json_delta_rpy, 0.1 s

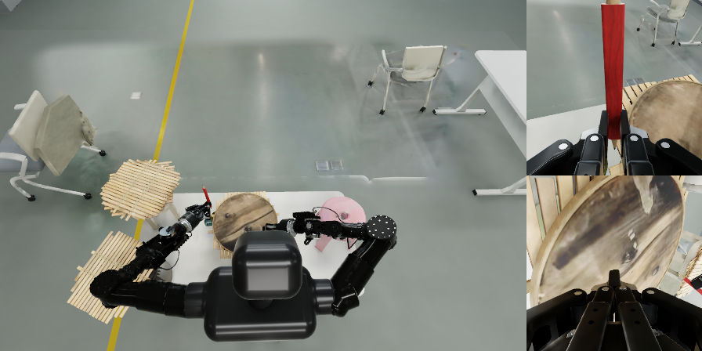R 308 -29 319, 24 67 -70, -10 74 67, 0. L 422 231 340, 79 -44 -43, -38 -90 22, 13. Camera -95 5 1431, 52 -3 -85, -2 -100 2

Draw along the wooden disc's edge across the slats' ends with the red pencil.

{"right": {"position": {"x": 1.0, "y": -0.6, "z": 0.3}}, "left": {"position": {"x": -0.1, "y": 0.3, "z": 0.5}, "grip": 0.00}}
